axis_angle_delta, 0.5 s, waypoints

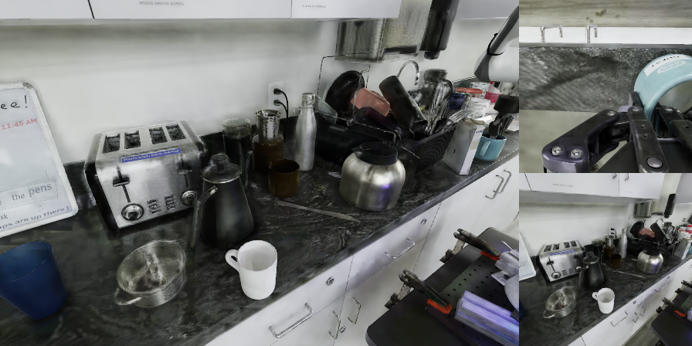R 334 -544 57, 1 -5 -100, 1 100 -5, 10. Camera 45 633 434, 75 -44 -49, -52 -85 -3

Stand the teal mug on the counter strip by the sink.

position: -0.3 0.1 0.2; rotation: 0.18 0.84 0.51 0.7; gripper: 0.0
